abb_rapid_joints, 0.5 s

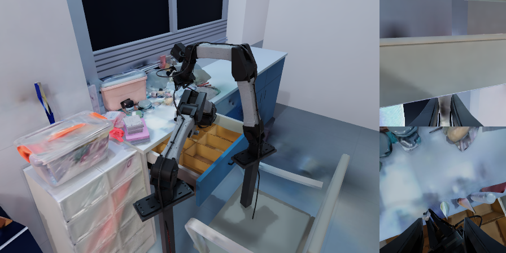R joints 16 107 101 -56 7 15, 447 -120 199, 48 1 -88, -1 -100 -2, 42. L joints -54 157 120 -46 -81 98, 429 -85 31, 81 56 -16, -56 83 2, 13. Camera -552 489 702, 70 -47 -54, -56 -83 0
T_ROB_R: MoveAbsJ [16.1,107.2,101.1,-56.0,7.0,15.3], vmax, fine, tool0;
T_ROB_R: g_MoveTo 42.0;
T_ROB_L: MoveAbsJ [-54.3,156.8,119.6,-46.3,-80.6,98.1], vmax, fine, tool0;
T_ROB_L: g_MoveTo 12.8;

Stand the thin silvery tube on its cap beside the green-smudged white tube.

T_ROB_R: g_MoveTo 42.6;
T_ROB_L: MoveAbsJ [-54.1,157.6,119.8,-47.3,-80.8,97.6], vmax, fine, tool0;
T_ROB_L: g_MoveTo 0.0;
